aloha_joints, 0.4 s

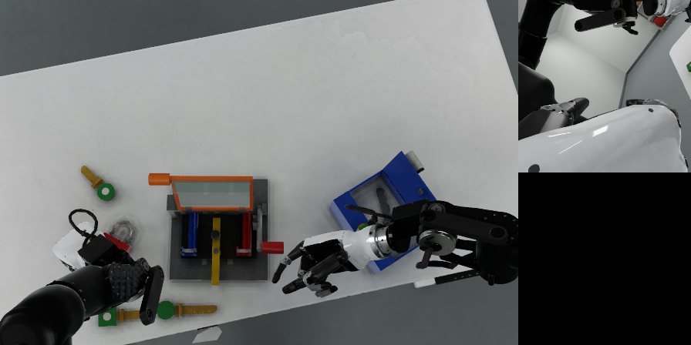R joints 59 -51 3 105 6 16 -26, 247 -40 225, -29 96 8, 46 21 -86, 41, tips -18 113 202, -18 177 219, -32 110 174, -53 115 167, -72 125 156. L joints -86 8 54 -74 3 29 39, 401 259 46, -5 -26 -97, 78 60 -19, 77, tips 28 97 189, 29 205 194, 39 126 148, 60 131 142, 81 134 135. Camera 170 16 1276, 25 -6 -97, -24 -97 0
[-1.498, 0.139, 0.942, -1.299, 0.058, 0.508, 0.682, 0.92, 0.028, 0.097, 0.189, 0.029, 0.205, 0.194, 0.039, 0.126, 0.148, 0.060, 0.131, 0.142, 0.081, 0.134, 0.135, 1.029, -0.892, 0.048, 1.825, 0.103, 0.285, -0.454, 0.46, -0.018, 0.113, 0.202, -0.018, 0.177, 0.219, -0.032, 0.110, 0.174, -0.053, 0.115, 0.167, -0.072, 0.125, 0.156]

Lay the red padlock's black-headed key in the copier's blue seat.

[-1.525, 0.101, 1.007, -1.299, -0.026, 0.510, 0.624, 0.98, 0.028, 0.098, 0.189, 0.029, 0.204, 0.195, 0.039, 0.126, 0.148, 0.060, 0.131, 0.142, 0.081, 0.134, 0.135, 0.892, -0.709, -0.029, 1.677, 0.523, 0.384, -0.417, 0.53, -0.018, 0.113, 0.202, -0.018, 0.177, 0.219, -0.032, 0.110, 0.174, -0.053, 0.115, 0.167, -0.072, 0.125, 0.156]
